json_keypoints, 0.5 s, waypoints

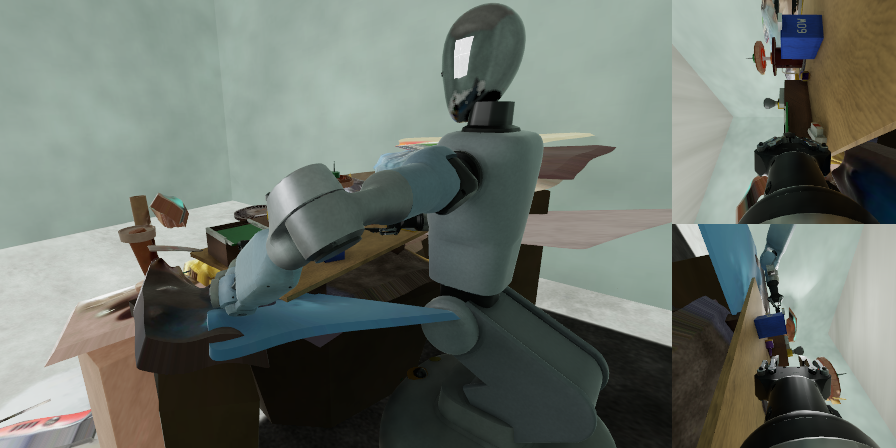R 375 -36 705, 67 74 3, 11 -13 99, 47. L 507 322 696, 78 -63 0, 0 1 -100, 0. Camera -327 901 1052, 63 -72 -29, -75 -66 -1
{"right": {"points": [294.3, -124.1, 701.9, 371.7, -31.1, 672.2, 378.8, -40.0, 737.9]}, "left": {"points": [414.3, 397.7, 696.4, 507.4, 322.0, 685.8, 507.4, 321.9, 705.8]}}

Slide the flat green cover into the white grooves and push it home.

{"right": {"points": [294.3, -124.1, 701.9, 371.7, -31.2, 672.2, 378.9, -40.1, 738.0]}, "left": {"points": [429.4, 395.8, 698.5, 522.6, 320.2, 688.7, 522.5, 320.1, 708.7]}}
